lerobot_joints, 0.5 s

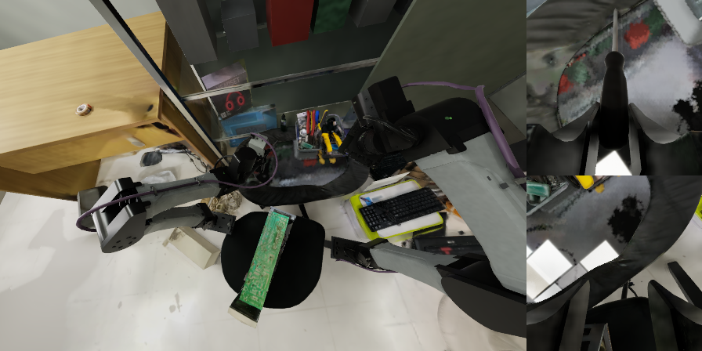R joints 33 86 94 -76 23 51, 279 -176 229, 50 -13 -86, -35 -93 -6, 51. L joints -40 75 29 16 -20 -10, 304 128 77, 84 -25 -47, -30 -95 -2, 23. Camera 18 10 657, 32 16 -93, 20 -98 -10
{"right_j1.pos": 33.1, "right_j2.pos": 86.3, "right_j3.pos": 93.7, "right_j4.pos": -75.6, "right_j5.pos": 22.7, "right_j6.pos": 50.6, "right_grip.pos": 59, "left_j1.pos": -39.7, "left_j2.pos": 75.1, "left_j3.pos": 28.6, "left_j4.pos": 16.4, "left_j5.pos": -20.1, "left_j6.pos": -10.1, "left_grip.pos": 27}

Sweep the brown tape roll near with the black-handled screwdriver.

{"right_j1.pos": 33.1, "right_j2.pos": 86.3, "right_j3.pos": 93.7, "right_j4.pos": -75.6, "right_j5.pos": 22.7, "right_j6.pos": 50.6, "right_grip.pos": 60, "left_j1.pos": -39.9, "left_j2.pos": 82.5, "left_j3.pos": 18.6, "left_j4.pos": 37.1, "left_j5.pos": -18.7, "left_j6.pos": -8.6, "left_grip.pos": 0}
